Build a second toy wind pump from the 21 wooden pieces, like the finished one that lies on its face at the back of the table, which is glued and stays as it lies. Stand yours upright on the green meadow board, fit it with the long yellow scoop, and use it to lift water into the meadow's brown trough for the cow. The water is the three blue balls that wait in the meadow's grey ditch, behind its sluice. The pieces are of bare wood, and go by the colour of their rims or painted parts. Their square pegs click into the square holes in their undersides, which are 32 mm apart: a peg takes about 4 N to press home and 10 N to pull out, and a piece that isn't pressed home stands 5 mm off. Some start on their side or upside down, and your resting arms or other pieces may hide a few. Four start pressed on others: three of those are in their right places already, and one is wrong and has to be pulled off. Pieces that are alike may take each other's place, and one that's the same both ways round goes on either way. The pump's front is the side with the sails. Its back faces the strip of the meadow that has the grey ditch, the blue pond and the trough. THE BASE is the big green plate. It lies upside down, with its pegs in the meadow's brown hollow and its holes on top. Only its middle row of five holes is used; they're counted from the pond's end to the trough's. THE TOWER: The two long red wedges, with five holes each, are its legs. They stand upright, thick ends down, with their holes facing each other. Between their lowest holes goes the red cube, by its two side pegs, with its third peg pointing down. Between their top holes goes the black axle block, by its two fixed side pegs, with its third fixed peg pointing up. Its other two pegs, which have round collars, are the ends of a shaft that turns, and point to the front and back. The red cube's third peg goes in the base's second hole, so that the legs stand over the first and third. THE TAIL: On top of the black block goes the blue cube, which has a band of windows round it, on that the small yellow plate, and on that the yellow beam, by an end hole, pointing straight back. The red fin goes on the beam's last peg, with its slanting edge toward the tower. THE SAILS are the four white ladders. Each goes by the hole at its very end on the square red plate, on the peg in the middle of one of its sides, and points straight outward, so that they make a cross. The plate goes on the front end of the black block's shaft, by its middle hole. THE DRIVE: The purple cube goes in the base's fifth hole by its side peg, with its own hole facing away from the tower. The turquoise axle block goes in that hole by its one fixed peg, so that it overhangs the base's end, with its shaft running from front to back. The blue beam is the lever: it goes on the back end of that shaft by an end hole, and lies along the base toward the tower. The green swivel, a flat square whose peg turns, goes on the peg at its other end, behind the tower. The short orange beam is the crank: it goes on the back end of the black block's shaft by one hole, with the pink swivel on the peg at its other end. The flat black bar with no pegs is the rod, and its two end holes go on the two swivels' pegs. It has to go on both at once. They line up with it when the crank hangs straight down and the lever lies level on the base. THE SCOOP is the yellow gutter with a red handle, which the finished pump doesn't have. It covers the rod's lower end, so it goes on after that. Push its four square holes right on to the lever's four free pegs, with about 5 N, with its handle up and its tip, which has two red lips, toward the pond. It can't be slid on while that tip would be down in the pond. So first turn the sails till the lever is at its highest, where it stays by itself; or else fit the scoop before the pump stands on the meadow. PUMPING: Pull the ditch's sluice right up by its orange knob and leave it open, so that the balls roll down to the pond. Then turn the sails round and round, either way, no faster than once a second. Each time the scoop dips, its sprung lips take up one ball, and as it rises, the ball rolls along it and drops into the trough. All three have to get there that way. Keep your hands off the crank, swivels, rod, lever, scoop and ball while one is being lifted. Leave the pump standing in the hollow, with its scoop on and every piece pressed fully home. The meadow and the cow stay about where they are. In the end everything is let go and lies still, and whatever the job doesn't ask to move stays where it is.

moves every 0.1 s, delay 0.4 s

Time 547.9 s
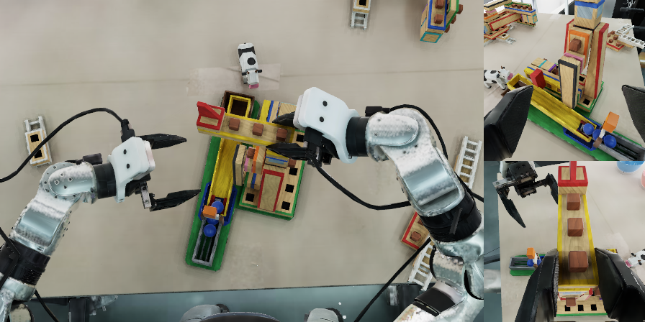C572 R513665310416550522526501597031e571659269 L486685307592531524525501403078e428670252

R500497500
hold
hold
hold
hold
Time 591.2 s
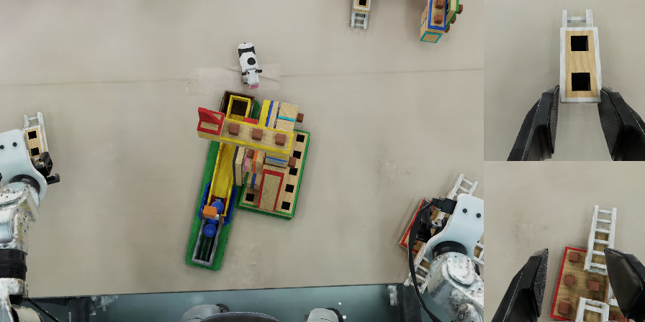C572 R581709299521561577595508468051e579690223 L414723324489569571598496519031e428677250

R475482497514483505500 L538471491516517489490
R475482496515483505500 L538470492517517489490
R474483496514484505500 L537470491517517489490e498495483
R474484496514484505500 L536471490517517489490e499499484
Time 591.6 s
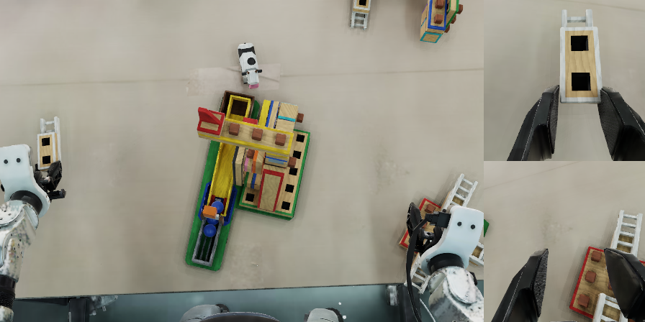C572 R575706297507553584597516481051e577691218 L421718320503564577599488506031e425674242

R473484495514483505500 L534469491517517490490
R472486494513482506500 L534468491518517492490
R471487493513482506500 L533472488516517492490
R472487493512483506500 L533474487516517492490
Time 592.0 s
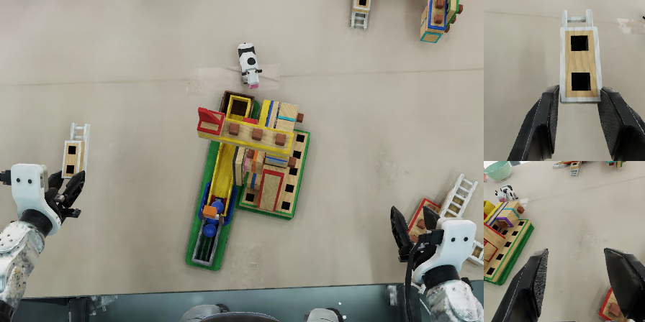C572 R565699294482535592596526508051e574692212 L436712313530547583595474481031e424669234

R473489493512483506500 L532476486515517491490e500514491
R472489492512483506500 L532479484514517492490e501517492
R472489492512483507500 L532480483514517492490
R472488492512482507500 L532481482513518493490
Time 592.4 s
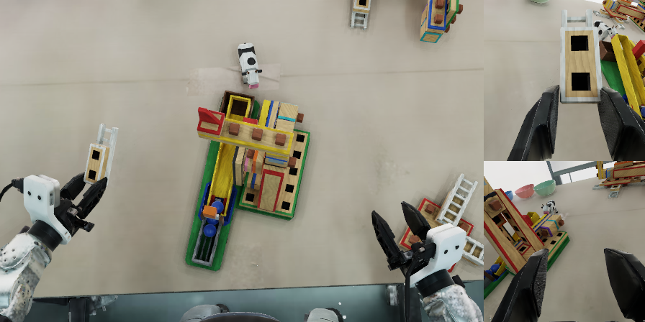C572 R557694292463519591590530531051e571694210 L446704310549530582586470460031e423669231

R472488492512482507500 L532482482513518492490
R472489492512482507500 L532484481512517492490
R471489491512482507500 L532485480512517492490
R471489491512482506500 L532485480512517492490
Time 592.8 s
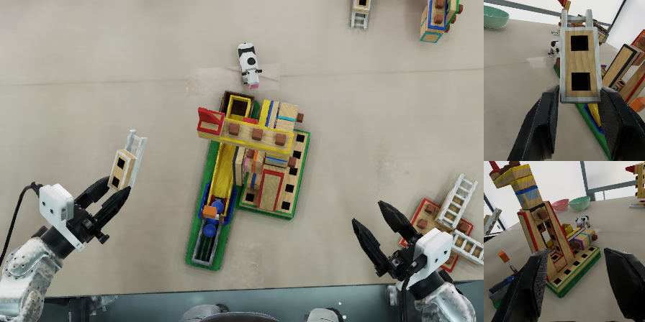C572 R547688289442498581577530556051e568697211 L459696304569507572570470435031e424676228

R471490491512482506500 L532485480512517492490
R472490491511482507500 L532486480512518492490
R472490491511482507500 L531486479512518492490
R471490490511482507500 L531486479512517492490
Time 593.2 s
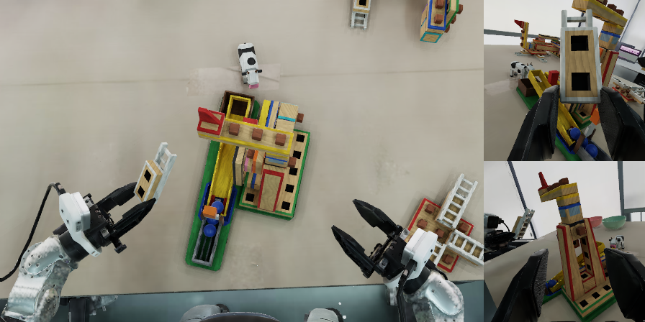C572 R540684287428482567563525574051e567700215 L470690299581490557554475420031e425681229

R471490490512482507500 L531487479511517492490
R471490490512482507500 L532486479511518492490
R473490491511483506500 L529488481510517493490
R480495493506487504500 L520493486507511495490
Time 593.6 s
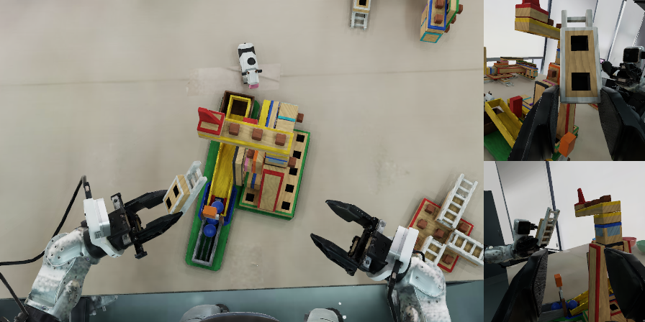C572 R531679284418467546543516589051e565704221 L481683293589473536533485407031e427688233

R483496494505489503500 L516495489505509496490
R483496494505490503500 L515495490505508496490
R483495494506490503500 L515494490505509496490
R487497495503493502500 L510497493503506497490
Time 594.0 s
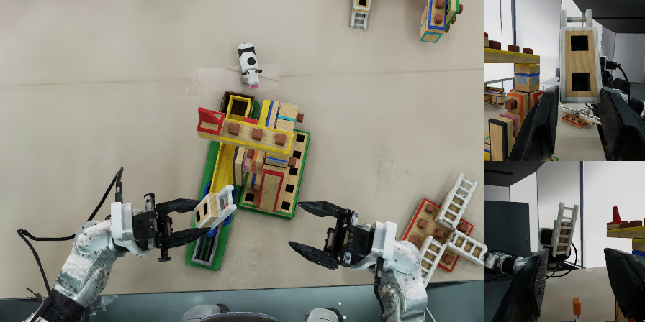C572 R522675281414453520522502598051e562708231 L493677287591459509510499400031e432695240

R488498496502494501500 L507498495502504498490
R489497496502495501500 L506498495502504498490
R488496497502495501500 L506497495502504498490
R489497497501496501500 L506498496502504498490
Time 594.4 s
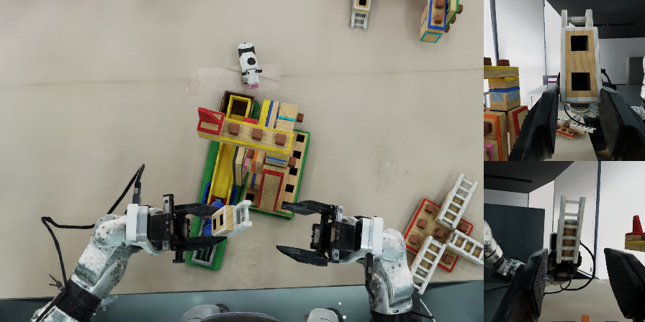C572 R518673280414449508512496599051e560709235 L498675283589455497500506400031e435698243

R489497497501496501500 L505498496502503498490
R489497497501496501500 L505498496502503498490
R490497497501496501500 L504498496501503498490
R493499498 L503499497
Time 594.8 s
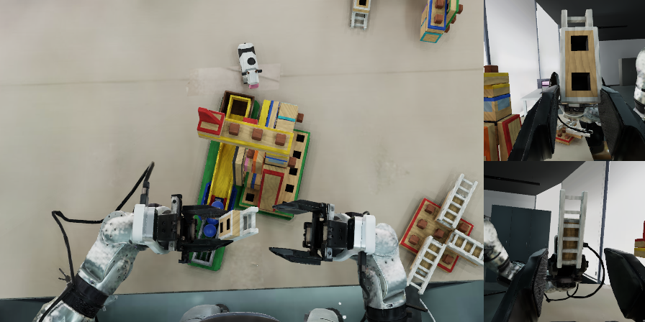C572 R515672280415448503507493600051e558709238 L500674282588453492496509401031e437699245

R495500498 L502500498
R496501498 L501499499
R496500498
R496500498
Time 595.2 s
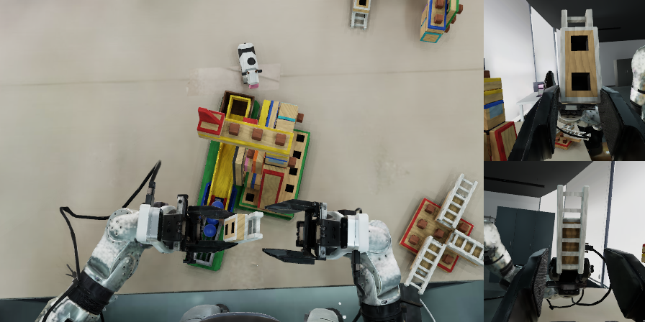C572 R513671279415447500505492600051e557709239 L502673281587452488493512401031e438700247

R497500499
R498500499
hold
hold
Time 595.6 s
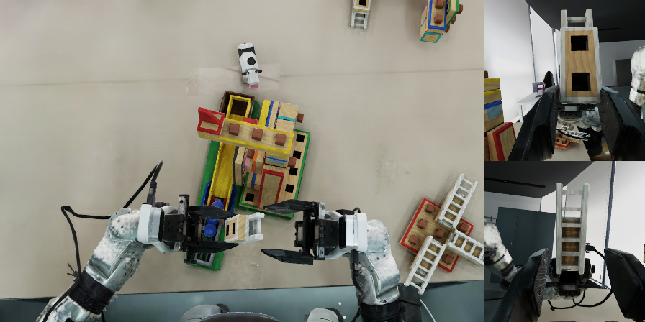C572 R513671279415447499504492600051e557709239 L502673281587452488492512401031e438700247

hold
R492497500500500499500
R486494500
R484492499499500498500
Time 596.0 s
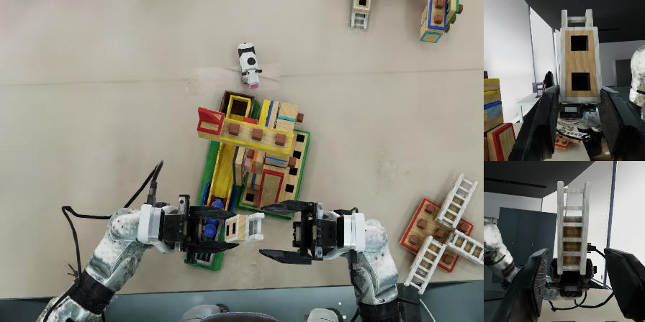C572 R512671279415447498503492600051e557709240 L502673281587452488492512401031e439700247

R488495499
R485493499
R481490499
R485492499
R493497499
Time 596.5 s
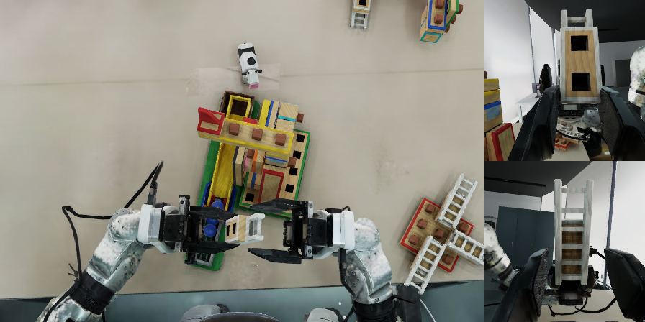C572 R508669279415448499503493600051e556709241 L502673281587452487492512401031e439700247

hold
hold
R500500500500500500460
R500500500500500500460
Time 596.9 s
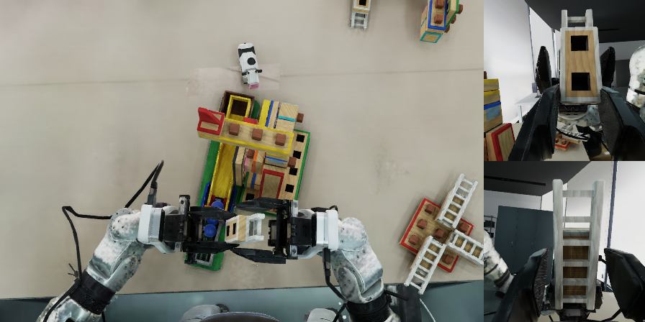C572 R503666279414448499503493600051e554709243 L502673281587452487492512401031e439700247

R500499499500500500463
R500499500500500500469
R500500500500500500469
R500500500500500500469
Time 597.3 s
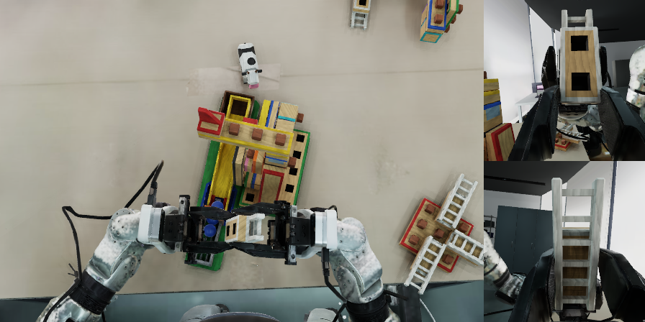C572 R503666279414448499503493600037e554709243 L502673281587452487492512401031e439700247

hold
hold
hold
hold
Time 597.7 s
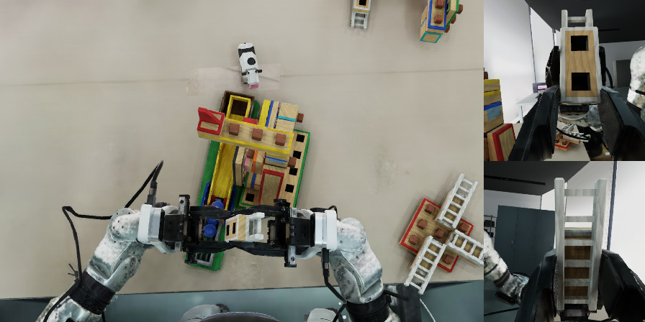C572 R503666279414448499503493600031e554709243 L502673281587452488493512401031e439700247

L500501500500500501521
L500501500500500501521
L500500500500499500517
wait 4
R511504501499501495490 L497501501
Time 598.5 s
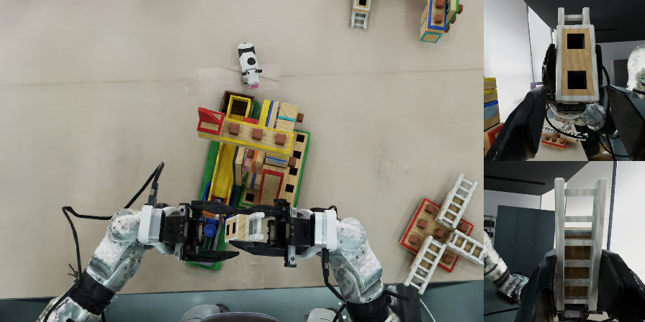C572 R503666279414449499503493600031e554709243 L502673280587452486491511401051e439700247

R522508502497502490490 L495502501
R534510502495504487490 L494503501
R538511502494504486490 L493504502
R530506501496503491490 L494503502
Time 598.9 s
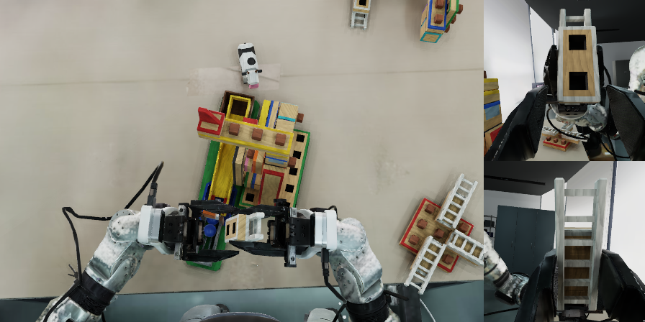C572 R503666279414450500503493600031e556709243 L502673281587452488492511401051e438700246

R530506502496503491490 L494502502
R535509503495504488490 L494502502
R533509504495505488490 L494502502
R535508504495505489490 L493503503
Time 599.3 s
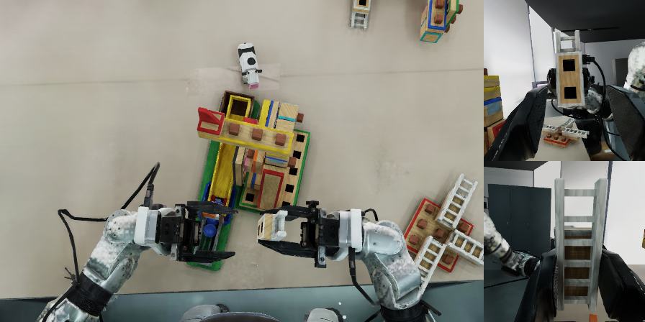C572 R513670280406466505507498600031e566704240 L501674281587453487492512401051e438700246

R538509504495505488490 L492503503
R534508504495505489490 L493502503
R535508504495505488490 L493502502
R538510504495505486490 L492503502
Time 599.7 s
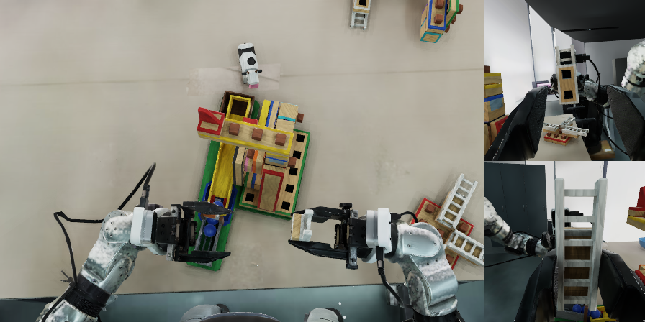C572 R522673280403479510510501600031e573699237 L499675281587453487492512401051e438700245

R534509504496505488490 L492503502
R535510505496506487490 L492503503499499500500
R538512505496506485490e512473493 L491503503499498500500
R532509505497505487490e511473494 L492502503
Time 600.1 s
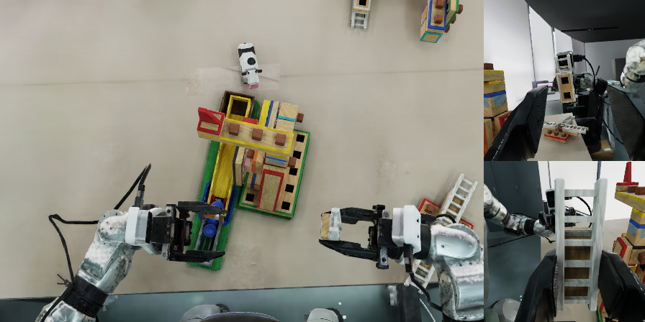C572 R534677281401497514514506599031e579692234 L497676281587453487492512401051e437699245

R532510505497505486490 L491502503498498500500
R534512505496505485490 L490503503498497500500
R528510505497505488490 L492502503498497500500
R527512506496506487490e505478500 L493501503499497500500
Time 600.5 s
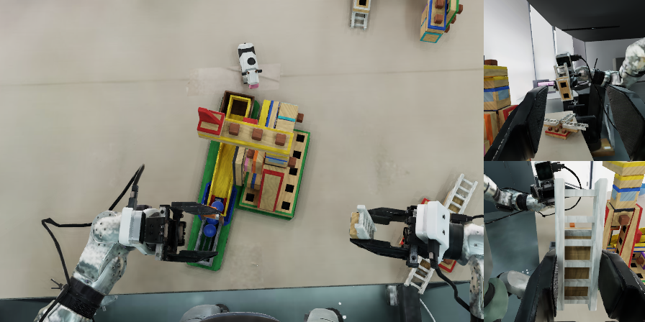C572 R545681282403516518520509597031e583685232 L495678281588453488493512401051e436699244

R528516507495506484490e505474501 L493501503499497501500
R530519509494506480490 L492502503498497501500
R528519510495507481490 L492501503498497500500
R527522511494507479490 L493500503498496500500
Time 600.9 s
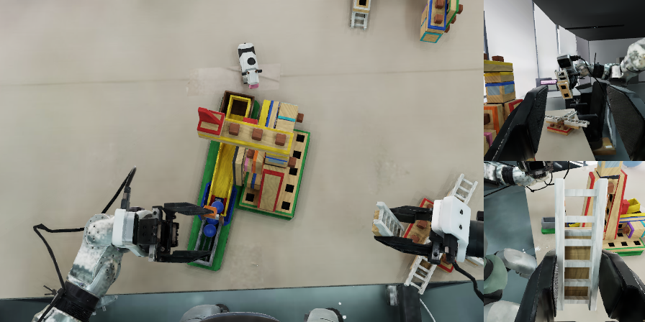C572 R553685283408532521525510596031e585678232 L493679281588454491495510401051e435698242

R526522511494507479490 L494500503499496500500
R524523512494507478490e499479511 L495500502499497500500
R524524511493508478490e499480512 L495499502499497500500
R522524511493507479490 L495500502498497501500
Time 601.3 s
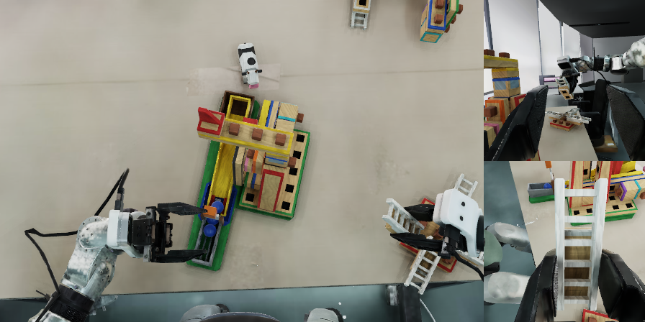C572 R561692286419554522533511594031e586670234 L490680282589455494498509400051e434698241

R522525510493508480490 L495499502499497500500
R525528509492508478490 L495499502499497500500
R525529508491508478490 L496499502499497500500
R522527507493507480490 L496499502
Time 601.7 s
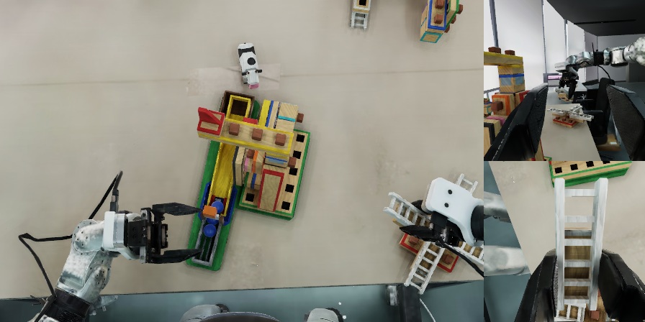C572 R566700290437574521540508591031e586665238 L489680282590457498501507400051e433697239

R521523505494507482490 L496499502499498500500
R518517504496505486490 L496499502
R514512505498504490490 L497499502
R512510503499504494490 L498499502499498499500
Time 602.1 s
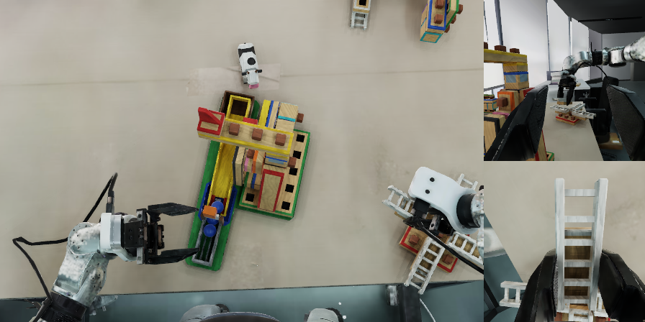C572 R570709294457588518547505588031e585666243 L488680283591458501504506400051e433696238

R511507504500504496490 L498499501
R509505504501503496490 L498499501
R508503505502502496490 L498499501
R508503505502502497490 L498500501
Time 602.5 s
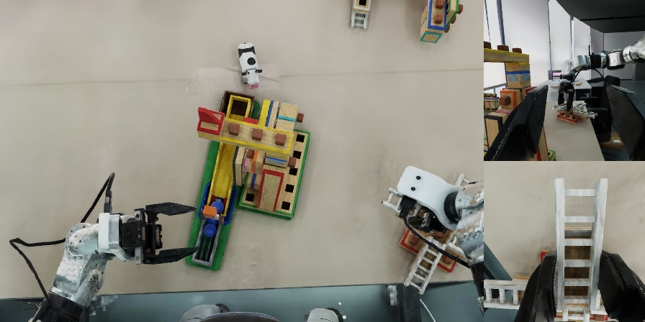C572 R572716295470595513550504586031e584669247 L488680283591458502505506400051e432696238

R508504505502502497490 L498500501499499501500
R508501505502503498490
R507498504502503498490
R506496504502502498490
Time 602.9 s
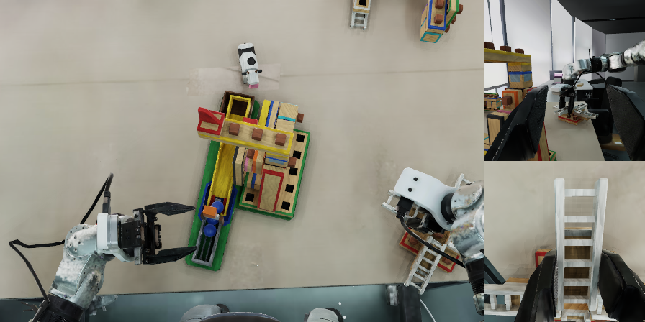C572 R573720295473596512551504586031e584671248 L487680283591458504506505400051e432695237

R506495504502502499490
R506495504
R506495504502502499490
R505495504502502499490
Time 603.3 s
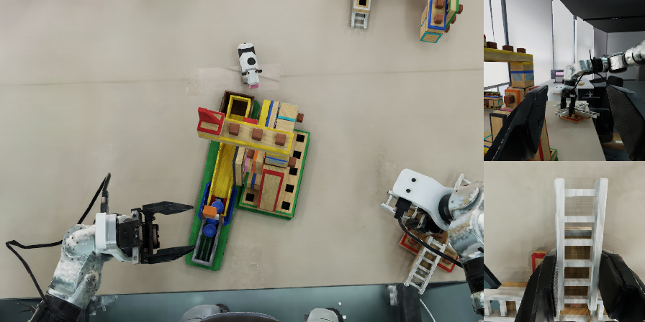C572 R574722296474596512552503585031e584672248 L487680284591459505507505400051e432695237

R503496503
R503497502
R502498501
hold
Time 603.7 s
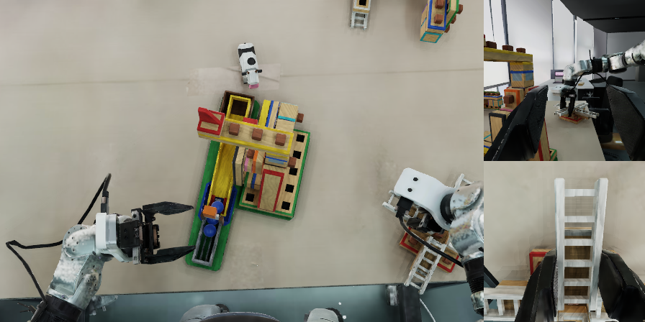C572 R574721296475596513553502585031e584672248 L487680283591459505507505400051e432695237

hold
hold
hold
R499503500500501499490
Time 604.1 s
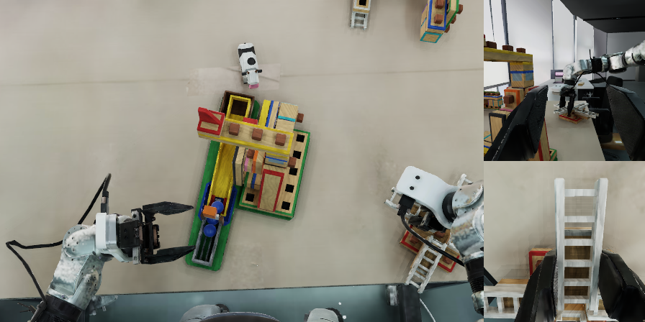C572 R575721297475596514554501584031e584672248 L487680283591459505507505400051e432695237

R499505501500503497490
R499506500500502498490
R498506500
R498507499
R498508498
R499507498
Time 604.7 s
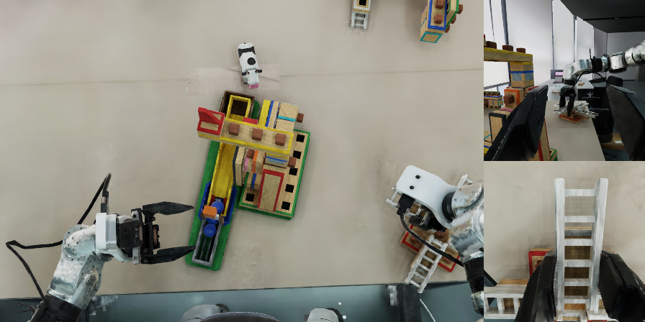C572 R575721297478596515556500583031e584672248 L487680283591459505507505400051e432695237

R499507498
R499507498
R498507498
R498508497
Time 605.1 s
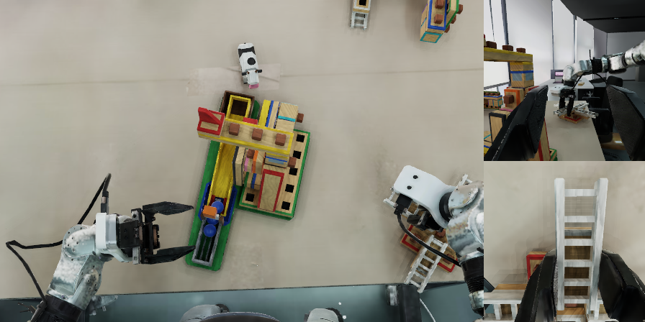C572 R575722297478596516555499583031e584672248 L487680283591459505507505400051e432695237

R498509496
R498511496498500500490
R498512495
R498514494497501500490
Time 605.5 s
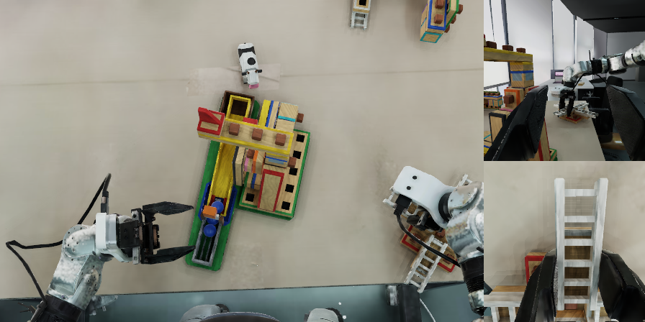C572 R575723297478596516555499583031e584673248 L487680283591459505507505400051e432695237

R500500500500500500490
hold
R499501498
R499501499
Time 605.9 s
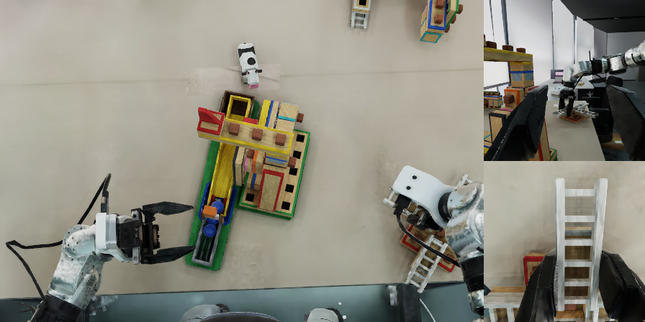C572 R575723298478596516555498583031e584673248 L487680283591459505507505400051e432695237

R499502499
R499500499
R499497500
R498497498500500501490
R497497496499502502490
R496498496
R497499498
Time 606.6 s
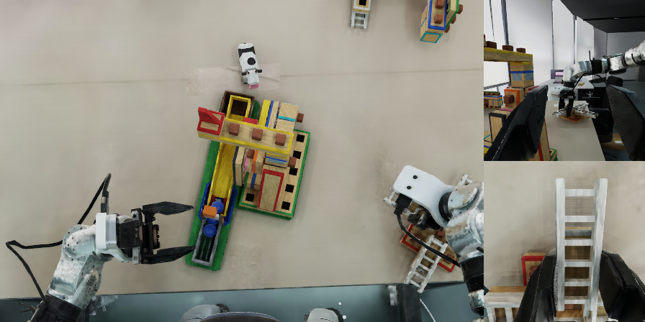C572 R575723298479596517555498583031e584673248 L487680283591459505507505400051e432695237

R497500499
R498501499
R498501499
R498501499
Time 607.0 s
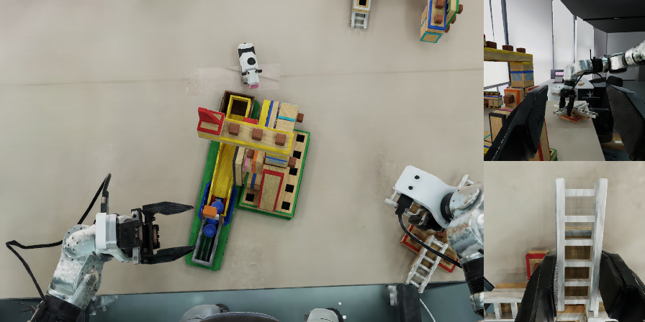C572 R575722297479596517557498582031e584672248 L487680283591459505507505400051e432695237

R498501499
hold
hold
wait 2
R500502500
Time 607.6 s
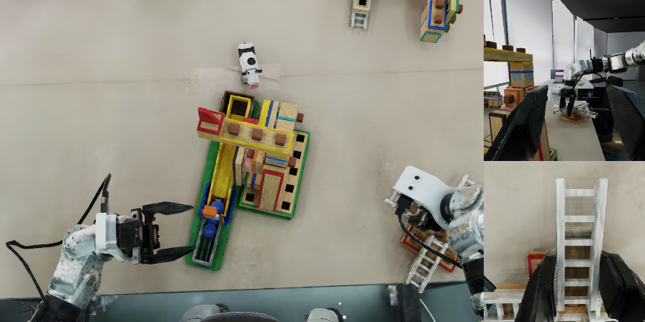C572 R575722297478596516557499582031e584672248 L487680283591459505507505400051e432695237

R500503500
R500504500
R500504499
R500504501
R499503502
R499503503
R500503501
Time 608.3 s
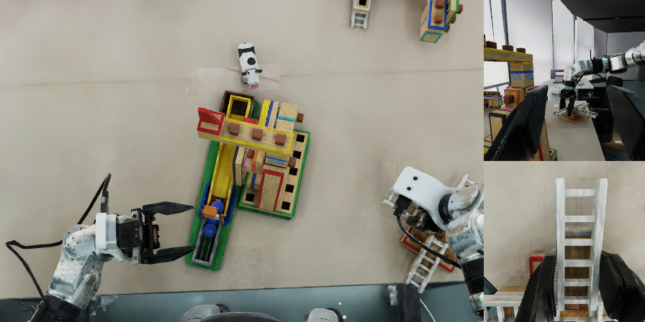C572 R574722297477596516557500582031e584672248 L487680283591459505507505400051e432695237

R503503500
R505504499
R506504498
R506504496
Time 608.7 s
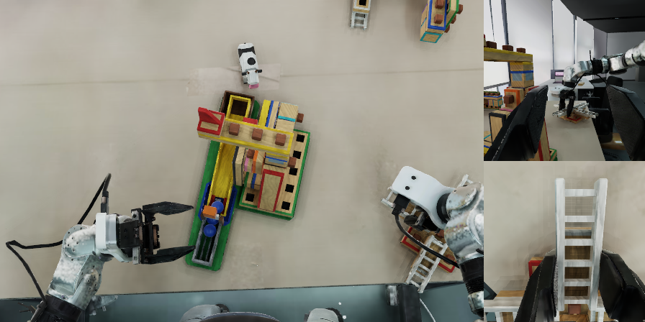C572 R574723298476596517557500582031e584673248 L487680283591459505507505400051e432695237

R505504494
R504504492
R500504493
R497504493
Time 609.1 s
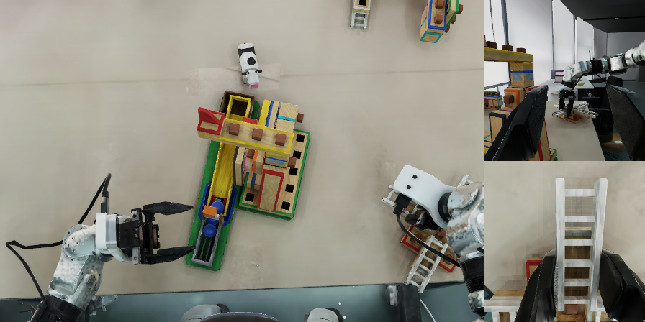C572 R574723298476596517556499583031e584673248 L487680283591459505507505400051e432695237

R496504495
R496503497
R496501501
R496501503
